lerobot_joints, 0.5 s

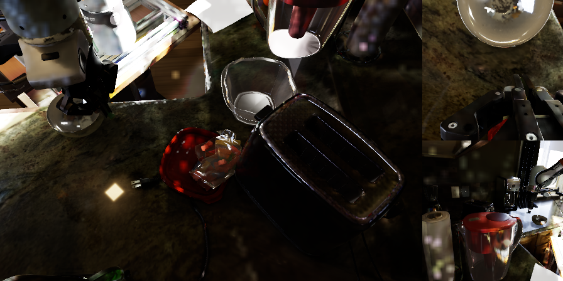R joints -6 -22 -30 -154 -15 136 -34, 324 -225 115, -1 -1 -100, -17 98 -1, 7. Camera 687 -307 568, -30 34 -89, 75 66 0
{"j1.pos": -6.0, "j2.pos": -22.1, "j3.pos": -29.8, "j4.pos": -154.1, "j5.pos": -15.3, "j6.pos": 135.5, "j7.pos": -33.8, "grip.pos": 8}

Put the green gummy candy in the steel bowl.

{"j1.pos": -14.2, "j2.pos": -31.5, "j3.pos": -33.1, "j4.pos": -159.8, "j5.pos": -22.0, "j6.pos": 131.3, "j7.pos": -37.5, "grip.pos": 0}
